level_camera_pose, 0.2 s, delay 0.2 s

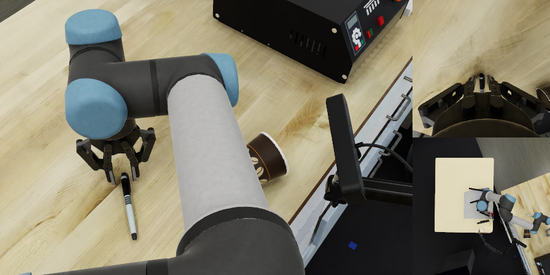R -144 746 496, 4 98 -19, 98 0 21, 30. Camera 773, 0 79 61, 100 -1 0
R464686374504598481598500521030

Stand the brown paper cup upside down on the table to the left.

R466679374504598482599499516034
